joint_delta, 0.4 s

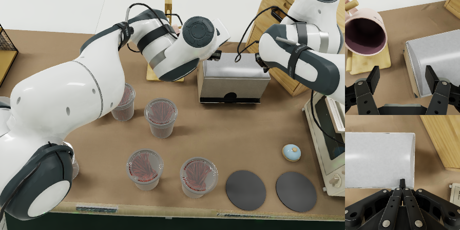R joints 23 5 -19 -112 1 128 2, 626 -324 189, 22 1 -98, 5 -100 0, 0. L joints -44 25 2 -89 27 144 -46, 653 -86 209, 60 -11 -79, -20 -98 -1, 74. Camera 2 6 857, 53 -1 -85, 3 -100 4

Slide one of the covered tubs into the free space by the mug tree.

R505360517318431584567499 L613339429254346644794513
